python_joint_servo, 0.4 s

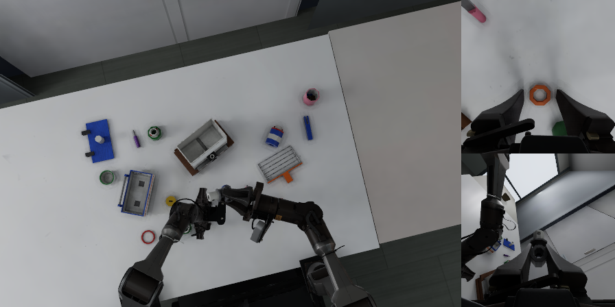R joints 13 73 -45 -68 -60 0, 295 -63 359, 45 89 7, 44 -28 85, 26. L joints -41 115 -71 -21 44 78, 267 12 14, -7 -25 -97, -96 28 0, 61. Camera 237 -64 1499, 15 -3 -99, -22 -98 0
right.servo_j([0.225, 1.273, -0.777, -1.194, -1.054, -0.003])
right.gripper.move(0.026)
left.servo_j([-0.716, 2.008, -1.231, -0.365, 0.761, 1.364])
left.gripper.move(0.061)

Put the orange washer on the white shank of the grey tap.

right.gripper.move(0.000)
left.servo_j([-0.715, 2.010, -1.230, -0.366, 0.753, 1.366])
left.gripper.move(0.048)
